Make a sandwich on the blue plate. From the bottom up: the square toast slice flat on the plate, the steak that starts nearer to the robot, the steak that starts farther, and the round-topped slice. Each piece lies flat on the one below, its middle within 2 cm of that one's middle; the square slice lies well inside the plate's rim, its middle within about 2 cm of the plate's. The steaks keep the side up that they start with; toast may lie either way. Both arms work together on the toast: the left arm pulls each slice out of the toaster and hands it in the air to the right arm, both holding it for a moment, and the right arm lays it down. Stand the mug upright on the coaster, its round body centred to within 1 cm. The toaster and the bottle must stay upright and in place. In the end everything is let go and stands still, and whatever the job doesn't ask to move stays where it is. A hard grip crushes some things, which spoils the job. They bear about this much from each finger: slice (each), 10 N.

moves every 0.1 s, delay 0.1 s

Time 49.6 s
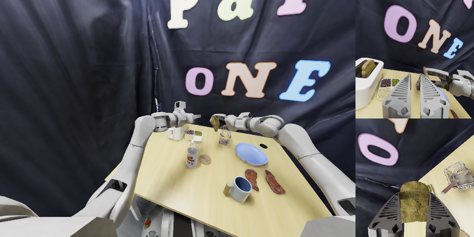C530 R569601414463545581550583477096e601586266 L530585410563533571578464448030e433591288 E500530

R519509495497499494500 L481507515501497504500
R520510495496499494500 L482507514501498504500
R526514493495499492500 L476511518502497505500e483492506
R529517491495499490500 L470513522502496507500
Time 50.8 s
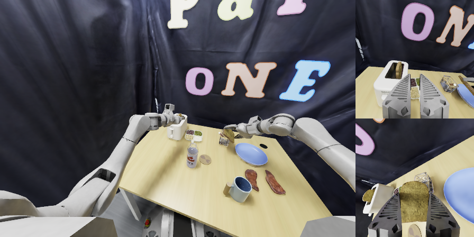C530 R596621405479569569574558465096e611576268 L504599429546541579589483457030e421584293 E500530

R519509496497499493500 L482507514501498504500
R518509496497499494500 L482507514501498504500
R525514493495499491500 L477510518502497506500
R530517492494499490500 L472513522502497507500
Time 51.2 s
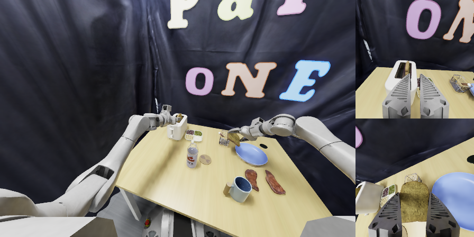C530 R605629402486576564580547462096e612574269 L496604436539543581591491461030e418581295 E500530

R520507496497499494500 L483506514501498504500
R519508496497499494500 L492500506
R525514494496499491500 L499498502
R529517493495499490500 L499498502
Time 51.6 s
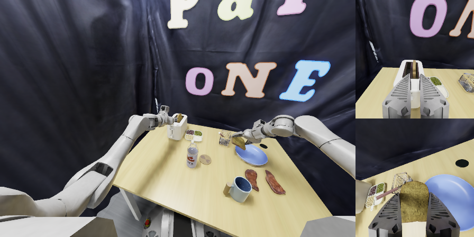C530 R614635399494581559585535461096e613572271 L492606439537544582592494462030e417580296 E500530

R529516493495498490500 L499498502
R530516493495498490500 L499499502
R528513493495499491500
R517507497497500494500
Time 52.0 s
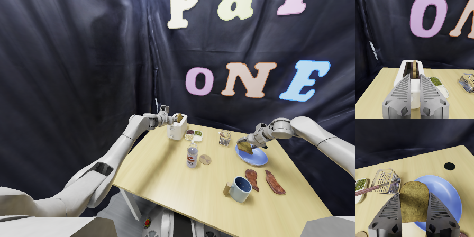C530 R626644395504585552590519460096e613570273 L492605439537544582592494462030e417580296 E500530

R514505498498500495500
R514507497497499495500
R513507497497499496500
R510504500499499497500
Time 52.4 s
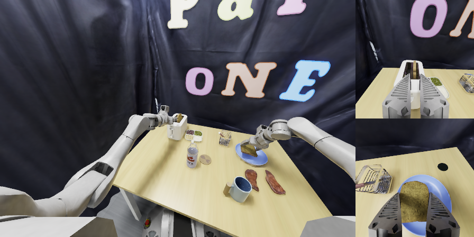C530 R632647393511587548591511460096e613570274 L492605439537543582592494462030e417579296 E500530

R508504499499499497500
R506503499
R505501500499500498500
R505502500
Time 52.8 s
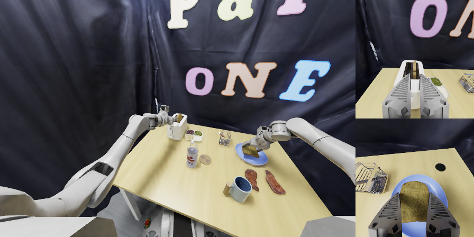C530 R635649392513587547591508460096e613570275 L492605439536543582592494462030e417579296 E500530

R505502500499500498500
R504502500
R504501500499499499500
R502500500
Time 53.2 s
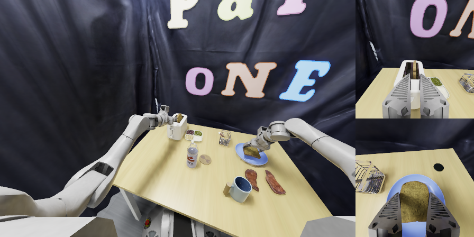C530 R637651391515588546592505461096e612570276 L492605439536543582592494462030e417579296 E500530

R500498501
hold
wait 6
R501507500501501499500
R501513500
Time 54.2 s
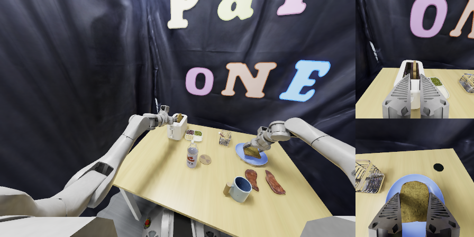C530 R637651392515587546592505461096e612570276 L492605439536543582592494462030e417579296 E500530

R501516499
R500515499501501500500
R501512499
R500508498
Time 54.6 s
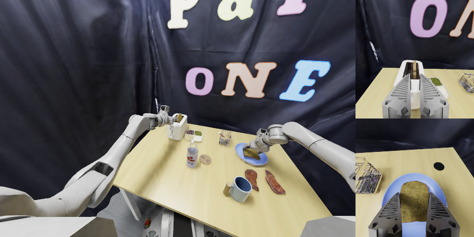C530 R637655392516587547591505460096e611572275 L492605439536543582592494462030e417579296 E500530

R500506499
R500508499
R500509499
R500509499
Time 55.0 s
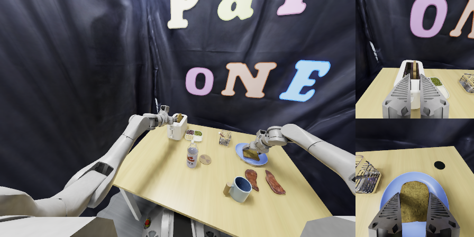C530 R637657392516587547591505460096e611573274 L492605439536543582592494462030e417579296 E500530

R500509499
R500507499
R500504499500500500512
R501503499500500500512
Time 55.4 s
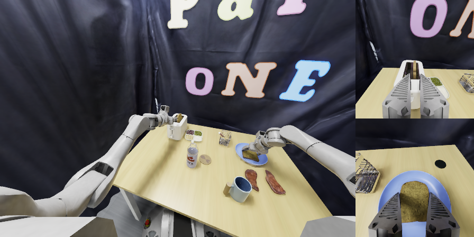C530 R637659392516587547591505460100e611573274 L492605439536543582592494462030e417579296 E500530

R501503499500500500508
R501502498
R502502498
R501501499
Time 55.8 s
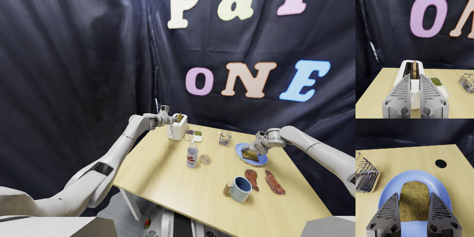C530 R637659391516587547592505460107e611572274 L492605439536543582592494462030e417579296 E500530

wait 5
R501484500
R500468499
R499471485501498500478
R499483471502495499478
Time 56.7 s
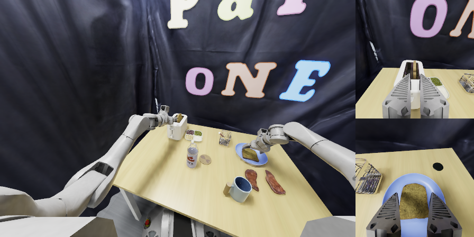C530 R637649389516585550592506461089e615569268 L491605439536543582592494462030e417579296 E500530

R502496468501496499490
R501503465500495499500
R499504462501495499500e511492456
R499508458500495499500e506498455
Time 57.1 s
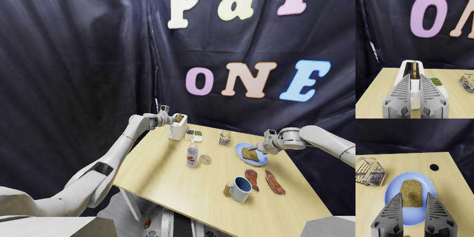C530 R639644380515583554594505466084e621565255 L492605439536543582592494462030e417579296 E500530

R497518451498494500500
R496517451499494500500
R497516453499494500500e495506455
R496516453499495501500e492508455
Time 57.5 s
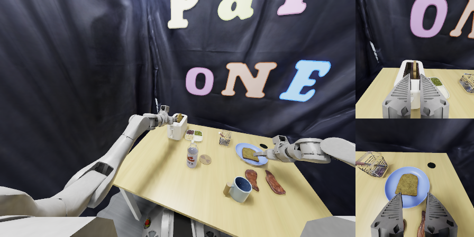C530 R639646365512581557597504474084e621564238 L492605439536543582592494462030e417579296 E500530

R497513454500495501500
R497511456500495500500
R497510457500495500500
R498507459501495500500
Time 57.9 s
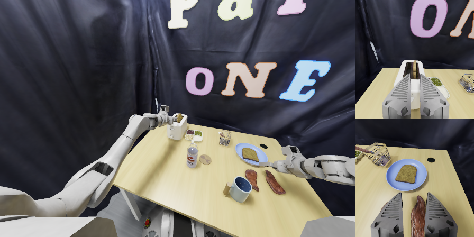C530 R639648349507580560598504483084e618565220 L492605439536543582592494462030e417579296 E500530

R499507461501496501500
R499506474
R500503480501498500500
R501499483502497500500
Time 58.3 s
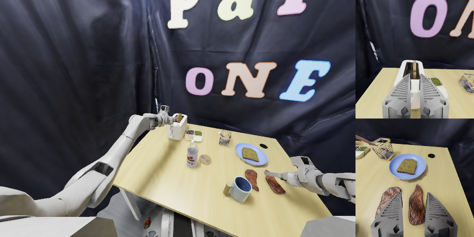C530 R639649340505579561599504487084e615563210 L492605439536543582592494462030e417579296 E500530

R501501481
R501501485500499500500
R501500489
R501500491501499500500
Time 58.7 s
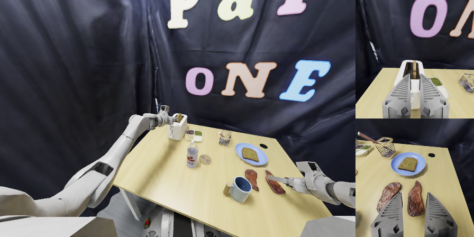C530 R639649334503579561599504489084e613561204 L492605439536543582592494462030e417579296 E500530

R501500493
R501499493501499500500
R501498494
R501499494
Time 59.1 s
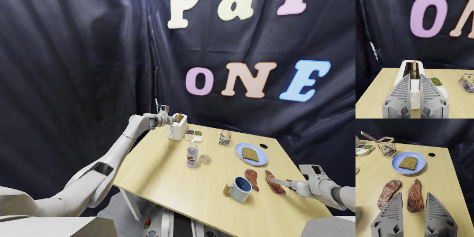C530 R639650331503578562599505490084e612560202 L492605439536543582592494462030e417579296 E500530

R501499495501499500500
R501498497
R501499499
hold
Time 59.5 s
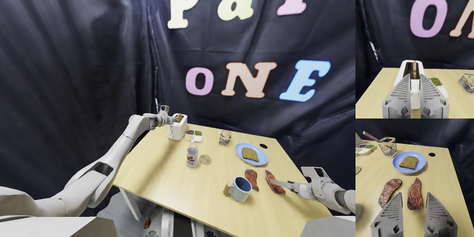C530 R639650330502578563600505491084e612560201 L492605439536543582592494462030e417579296 E500530

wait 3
R503510508500501499500
R504521516
R503523515
R504519511
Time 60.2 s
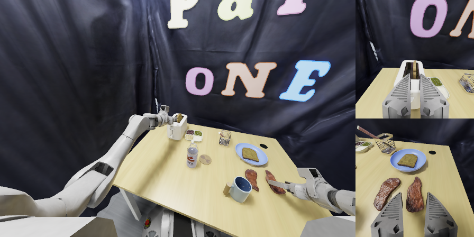C530 R640658333503578563599504490084e612563204 L492605439536543582592494462030e417579296 E500530

R502514505
R501509503
R500505502500500500495
R499502501499500501495
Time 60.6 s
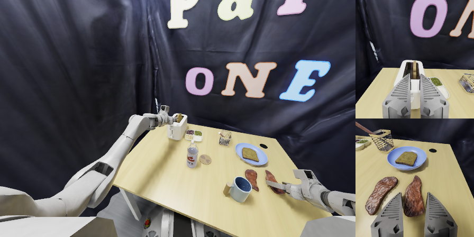C530 R640661334503578563599504490082e612564206 L492605439536543582592494462030e417579296 E500530

R499501501499500500492
R499501500500500501492
R499501500500500501492
R499501500500500501492
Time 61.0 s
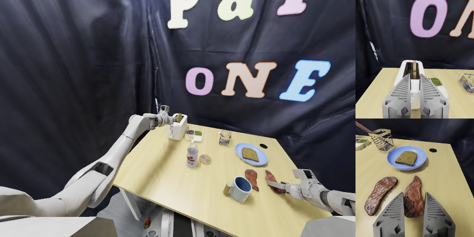C530 R641661334503578563599504490069e612565206 L492605439536543582592494462030e417579296 E500530

R499501500500501500492
R498501499500500500492
R498501499500500501492
R499501499500500500492
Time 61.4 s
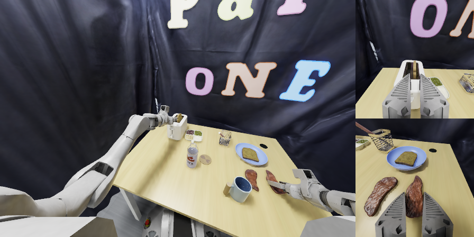C530 R640661335503578563599504490058e612565206 L492605439536543582592494462030e417579296 E500530

R500501499500500500492
R500500499500500500495
R500500499500500500495
R500487499500500500506
